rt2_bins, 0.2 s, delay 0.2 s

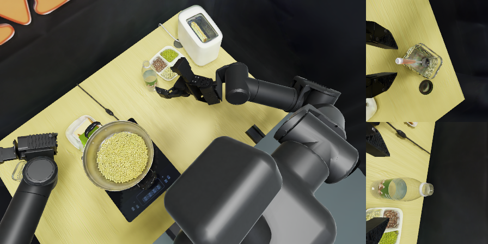R 497 -192 186, 82 22 -53, 26 -97 -1, 100. L 531 368 177, 23 45 -87, 90 -44 1, 45. Camera 122 33 984, 22 -19 -96, -66 -75 0

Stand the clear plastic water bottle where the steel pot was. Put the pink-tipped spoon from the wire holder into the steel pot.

0 146 132 115 128 128 128 18 132 133 119 128 128 127 149
